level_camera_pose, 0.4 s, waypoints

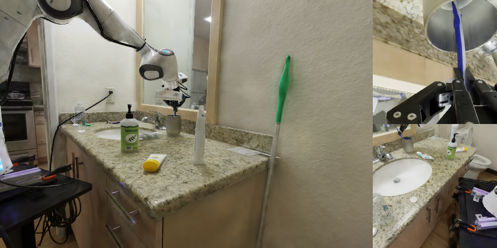R -59 79 1079, 10 78 61, -98 -4 21, 9. Camera 221, 1 15 99, 100 -4 0
R485520520510578561402496521009

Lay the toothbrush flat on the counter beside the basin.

R486520519510579561402496522000
